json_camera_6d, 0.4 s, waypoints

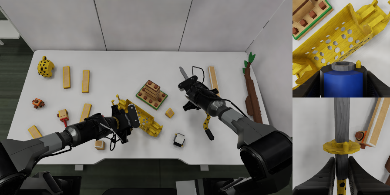R 231 19 809, 32 15 94, 84 -50 -20, 16. L -76 103 779, 31 8 95, 30 94 -17, 52. Camera 856, 2 -43 -90
{"right": {"position": [0.231, 0.019, 0.809], "rotation": [-0.435, -0.854, 0.285, 0.843, -0.497, -0.204], "gripper": 0.016}, "left": {"position": [-0.076, 0.103, 0.779], "rotation": [0.902, -0.340, -0.266, 0.302, 0.937, -0.174], "gripper": 0.052}}

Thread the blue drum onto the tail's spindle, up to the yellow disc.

{"right": {"position": [0.203, 0.044, 0.782], "rotation": [-0.455, -0.864, 0.217, 0.886, -0.464, 0.009], "gripper": 0.000}, "left": {"position": [-0.054, 0.043, 0.773], "rotation": [0.893, -0.191, -0.409, 0.214, 0.977, 0.011], "gripper": 0.011}}
